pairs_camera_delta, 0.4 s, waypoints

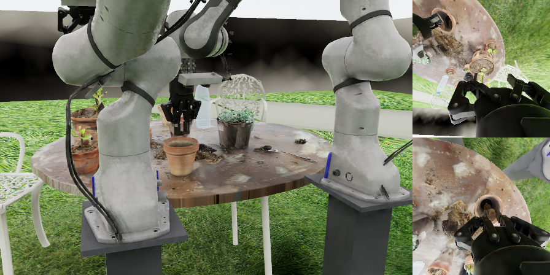R -74 -21 1093, 0 97 23, -76 15 -63, 31. L -341 -266 1035, -12 78 62, -94 10 -31, 88. Camera 358, 0 -97 -23

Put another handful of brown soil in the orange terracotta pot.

R: position x=+1 y=+19 z=+6 rotation rx=-0.1 ry=+0.0 rz=-0.1 grip=-31
